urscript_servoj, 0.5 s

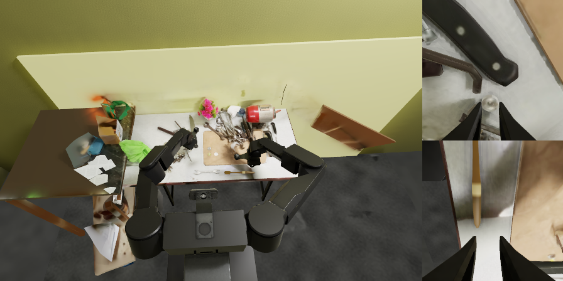R joints -72 45 94 -79 -57 50 60, 445 -263 78, 0 0 -100, 100 -1 0, 25. L joints 63 -8 -73 34 62 -11 -67, 612 97 28, 12 -8 -99, -60 -80 0, 18. Camera -195 -30 1263, 57 0 -82, -4 -100 -2
servoj([-1.2550, 0.7881, 1.6373, -1.3731, -0.9923, 0.8664, 1.0517]) # right
rq_move(191) # right
servoj([1.1055, -0.1407, -1.2778, 0.5971, 1.0747, -0.1884, -1.1652]) # left
rq_move(209) # left

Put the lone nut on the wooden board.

servoj([1.0878, -0.1301, -1.2843, 0.5593, 1.0672, -0.2004, -1.1303]) # left
rq_move(255) # left
